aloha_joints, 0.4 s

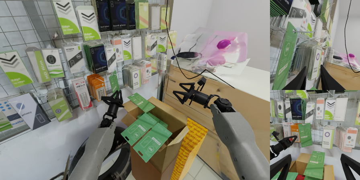R joints -22 -21 3 93 -28 -18 47, 711 -174 1383, 59 79 14, 80 -60 0, 89. L joints 23 15 -17 -78 41 -22 11, 793 168 1316, 83 -24 50, -41 -87 26, 24. Torso joints -345. Base. Camera 151 59 1737, 84 1 -54, -1 -100 -2
[0.401, 0.265, -0.299, -1.357, 0.719, -0.380, 0.195, 0.27, -0.393, -0.369, 0.049, 1.617, -0.494, -0.320, 0.825, 0.99, -0.345, 0.000, 0.000, 0.000]

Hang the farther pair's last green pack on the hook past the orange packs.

[0.353, 0.238, -0.285, -1.491, 0.800, -0.083, 0.060, 0.34, -0.393, -0.369, 0.049, 1.617, -0.494, -0.320, 0.825, 0.98, -0.345, 0.000, 0.000, 0.000]
